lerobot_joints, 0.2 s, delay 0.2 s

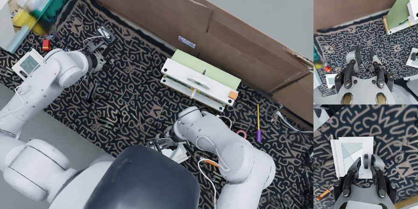R joints -166 99 117 -81 -48 -32 -21, 241 23 27, -44 24 -87, 51 86 -2, 28. L joints 98 -43 -106 -125 37 1 -68, 398 346 218, 60 -16 -79, -26 -97 0, 21. Camera 185 14 1272, 14 9 -99, 53 -85 0
{"right_j1.pos": -166.0, "right_j2.pos": 99.2, "right_j3.pos": 116.7, "right_j4.pos": -81.4, "right_j5.pos": -47.7, "right_j6.pos": -31.8, "right_j7.pos": -20.6, "right_grip.pos": 23, "left_j1.pos": 98.4, "left_j2.pos": -43.0, "left_j3.pos": -105.8, "left_j4.pos": -125.0, "left_j5.pos": 36.9, "left_j6.pos": 0.7, "left_j7.pos": -68.0, "left_grip.pos": 17}

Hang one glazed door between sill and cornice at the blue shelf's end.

{"right_j1.pos": -166.1, "right_j2.pos": 100.3, "right_j3.pos": 115.5, "right_j4.pos": -81.0, "right_j5.pos": -46.9, "right_j6.pos": -31.0, "right_j7.pos": -21.4, "right_grip.pos": 0, "left_j1.pos": 98.4, "left_j2.pos": -43.0, "left_j3.pos": -105.8, "left_j4.pos": -125.0, "left_j5.pos": 36.9, "left_j6.pos": 0.7, "left_j7.pos": -68.0, "left_grip.pos": 18}
